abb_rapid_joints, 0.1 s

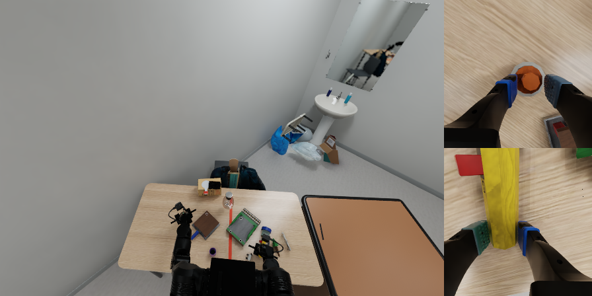R joints -6 16 -6 91 20 -24 -58, 200 -202 18, 10 -3 -99, -35 -94 0, 30. L joints -29 -22 6 54 -27 28 40, 388 297 67, 42 26 -87, 55 -84 1, 32. Camera -75 47 1195, 70 1 -72, 4 -100 2
T_ROB_R: MoveAbsJ [-6.1,15.5,-6.1,90.8,19.7,-23.9,-58.5], vmax, fine, tool0;
T_ROB_R: g_MoveTo 29.8;
T_ROB_L: MoveAbsJ [-29.1,-21.9,5.6,54.0,-27.1,27.7,40.1], vmax, fine, tool0;
T_ROB_L: g_MoveTo 31.6;

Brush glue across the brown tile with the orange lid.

T_ROB_R: g_MoveTo 0.0;
T_ROB_L: MoveAbsJ [-29.1,-21.8,5.6,54.0,-27.0,27.8,40.1], vmax, fine, tool0;
T_ROB_L: g_MoveTo 0.0;
